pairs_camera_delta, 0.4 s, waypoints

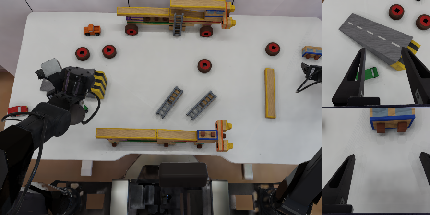R 556 -147 1010, 6 -48 88, 99 13 0, 85. L -273 -73 817, -34 -44 83, 88 -46 11, 47. Camera 954, 0 -32 -95

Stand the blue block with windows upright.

R: position x=+17 y=-56 z=+52 rotation rx=+0.2 ry=+1.9 rz=-0.6 grip=+1 | L: position x=+0 y=+0 z=+0 grip=+1
